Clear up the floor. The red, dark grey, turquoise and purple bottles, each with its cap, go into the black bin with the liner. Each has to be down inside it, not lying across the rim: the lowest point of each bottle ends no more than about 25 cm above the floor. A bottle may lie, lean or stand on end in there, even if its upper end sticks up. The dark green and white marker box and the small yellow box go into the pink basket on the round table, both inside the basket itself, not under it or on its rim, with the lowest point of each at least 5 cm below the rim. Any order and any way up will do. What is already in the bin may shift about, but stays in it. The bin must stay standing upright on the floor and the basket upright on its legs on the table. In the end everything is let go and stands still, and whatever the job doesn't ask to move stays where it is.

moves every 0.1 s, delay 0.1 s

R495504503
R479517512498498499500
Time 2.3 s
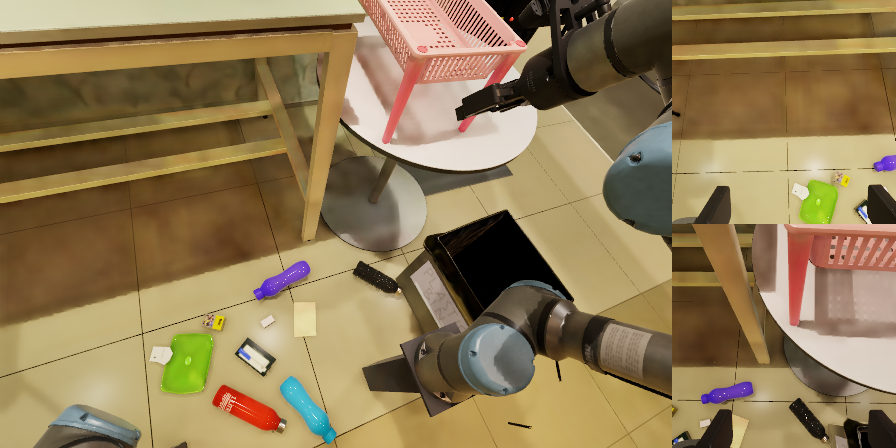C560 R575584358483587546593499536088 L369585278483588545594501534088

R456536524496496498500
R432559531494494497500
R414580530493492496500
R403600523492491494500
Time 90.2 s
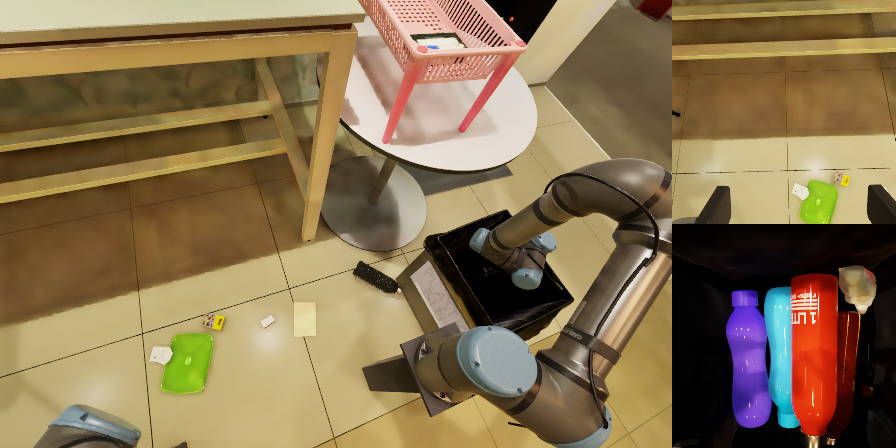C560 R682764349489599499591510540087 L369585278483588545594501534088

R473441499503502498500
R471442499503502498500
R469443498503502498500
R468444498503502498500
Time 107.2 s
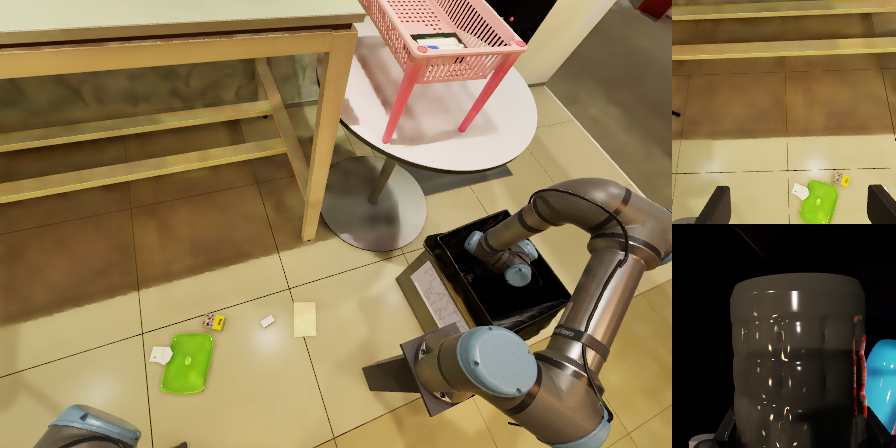C560 R661789347446584489564549559075 L369585278483588545594501534088

R493546484497501501490
R496528489
R498512495
R498503497
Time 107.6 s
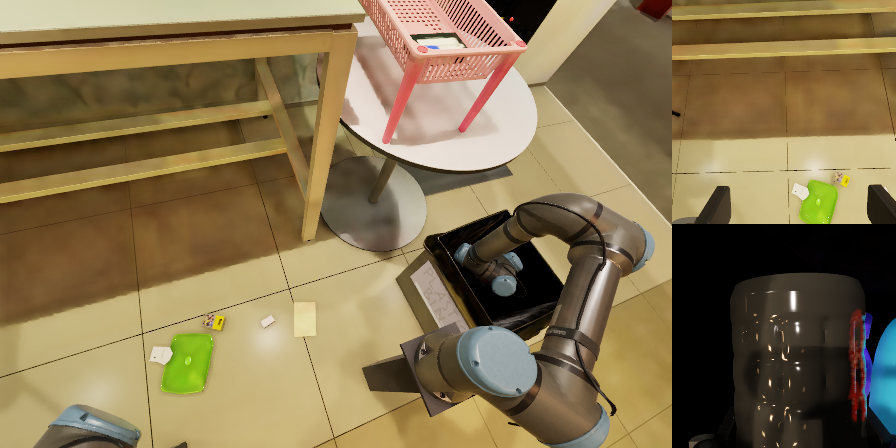C560 R659804342445583487565552556075 L369585278483588545594501534088

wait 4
R500501499
R500502500
R500503500
R500503500
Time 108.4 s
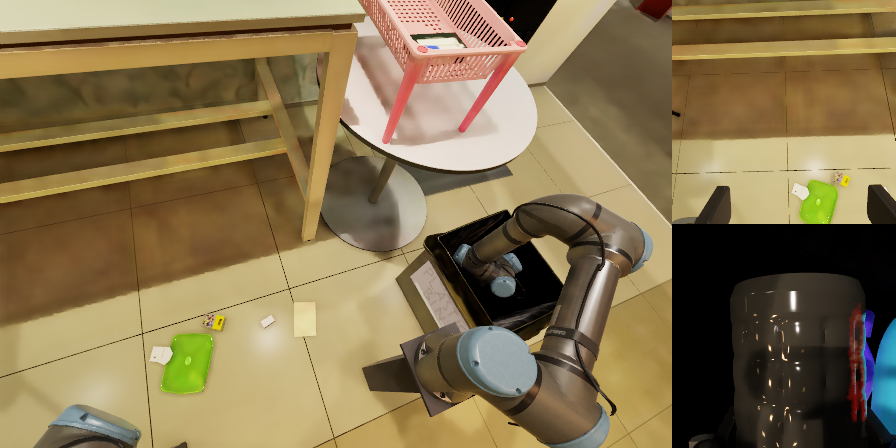C560 R659805342445583487565552556075 L369585278483588545594501534088

R500503500
R500503500
R500503500
R500503500
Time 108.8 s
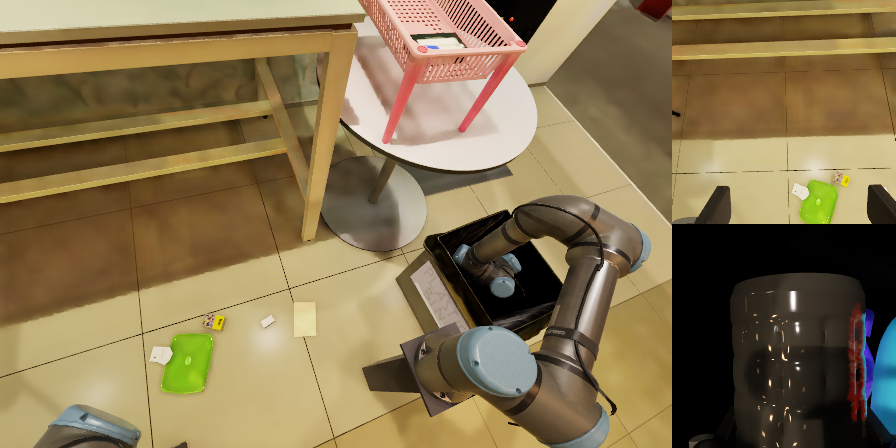C560 R659806342445583487565552556075 L369585278483588545594501534088

R500503501
R500503501
R500503501
R500503501
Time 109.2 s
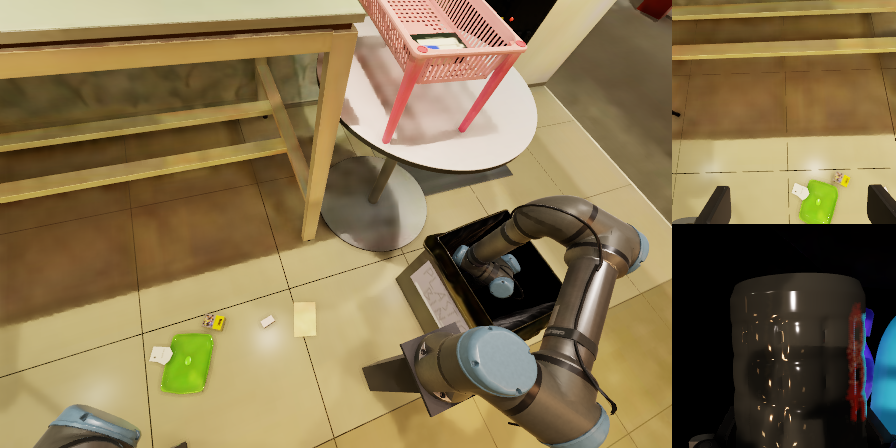C560 R659807342445583487565552556075 L369585278483588545594501534088

R500503500
R500502500
R500502500
R501503501
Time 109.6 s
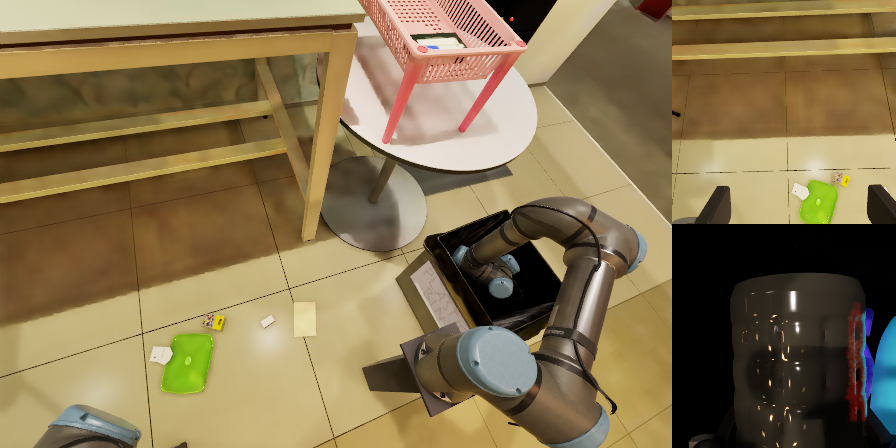C560 R659808342445583487565552556075 L369585278483588545594501534088

R501503501
R500503501
R500502500
R500503500
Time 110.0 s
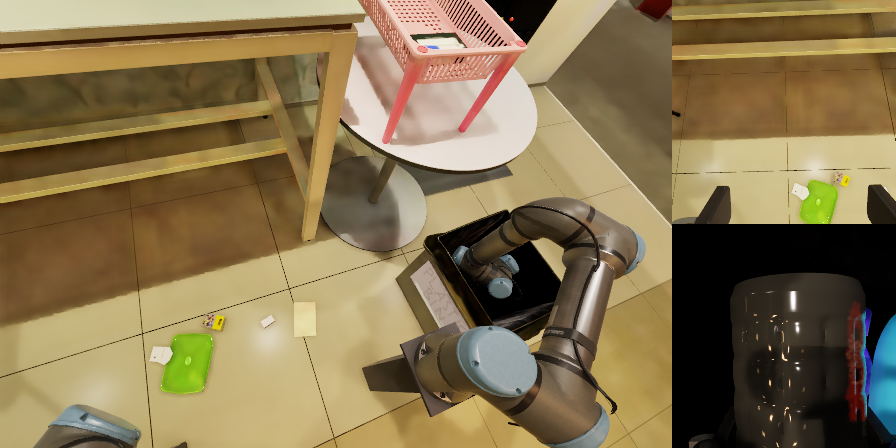C560 R659809342445583487565552556075 L369585278483588545594501534088

R500503500
R500503500
R500503500
R501503501
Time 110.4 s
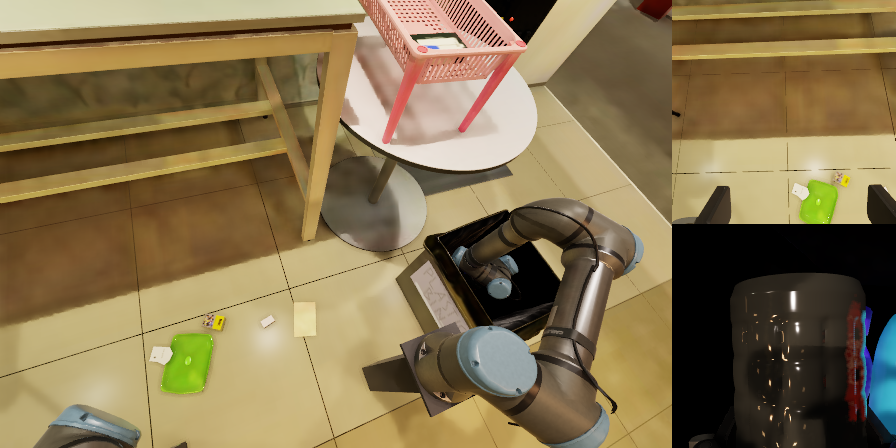C560 R659810342445583487565552556075 L369585278483588545594501534088

R500503500
R501503501
R500503500
R500503500
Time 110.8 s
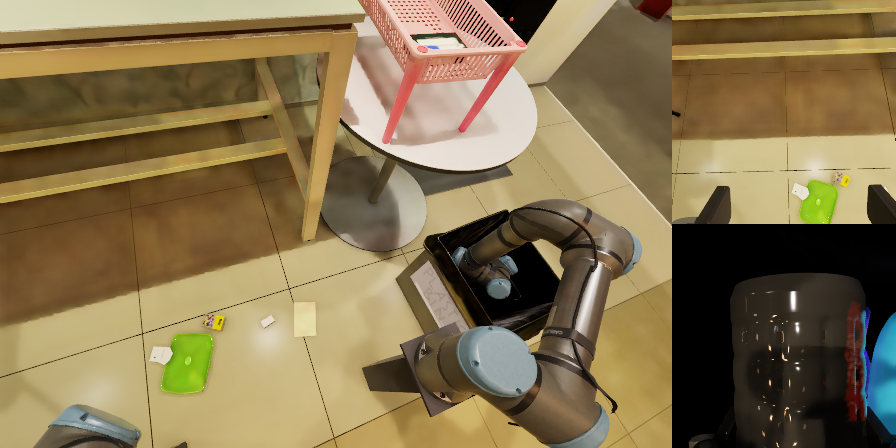C560 R659811342445583487565552556075 L369585278483588545594501534088

R500502500
R500502500
R500503500
R500503500
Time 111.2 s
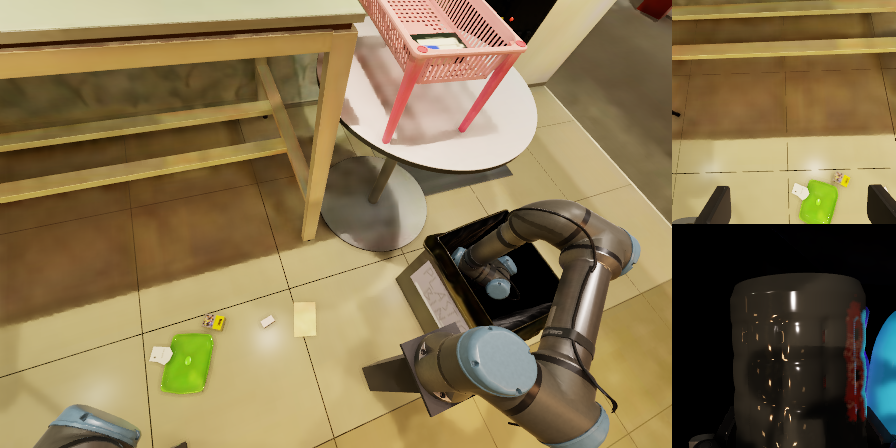C560 R659812342445583487565552556075 L369585278483588545594501534088

R500503500
R500503501
R500503500
R500503501
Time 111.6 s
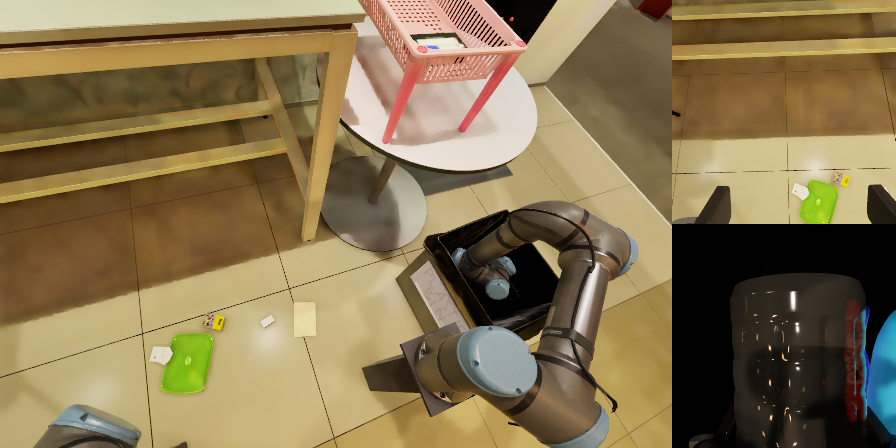C560 R659813342445583487565552556075 L369585278483588545594501534088

R500502500
R500503500
R501503500
R501503501
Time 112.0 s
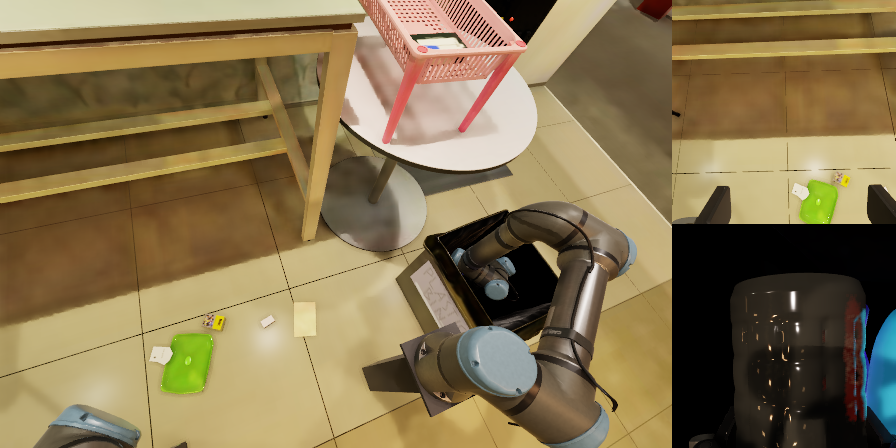C560 R659814342445583487565552556075 L369585278483588545594501534088

R500502500
R500503500
R500503500
R500503501
